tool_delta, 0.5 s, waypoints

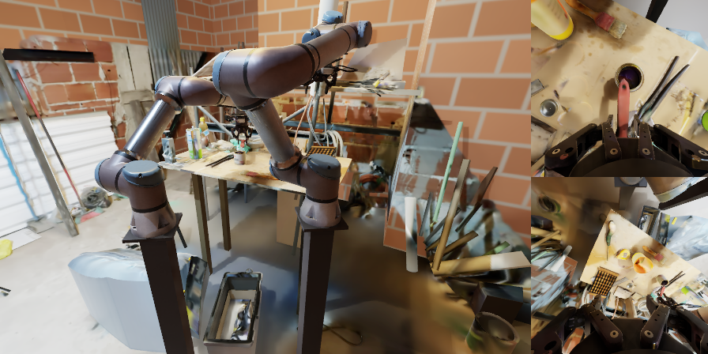R 227 102 1209, -6 88 48, -100 -3 -8, 87. L -147 425 1552, 0 100 0, -100 0 -5, 44. Camera 1443, 0 39 92, 100 1 0

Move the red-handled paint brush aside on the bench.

L523436514500500500460
